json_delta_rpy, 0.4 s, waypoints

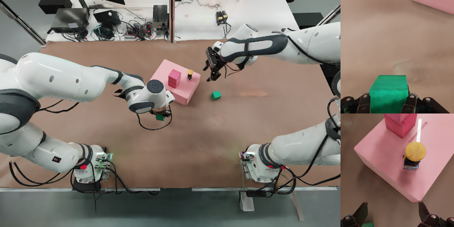R 503 -213 169, -7 39 -92, 98 20 1, 81. L 240 89 104, -1 1 -100, -19 -98 -1, 42. Camera -52 21 935, 35 1 -94, 0 -100 -1

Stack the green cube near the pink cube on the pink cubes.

{"right": {"position": {"x": -73.7, "y": -100.3, "z": -78.3}, "rotation": {"roll": -23.0, "pitch": -4.1, "yaw": 8.5}, "grip": 1.00}, "left": {"position": {"x": 105.4, "y": -34.8, "z": 126.8}, "rotation": {"roll": -0.5, "pitch": -0.4, "yaw": -9.5}, "grip": 0.03}}
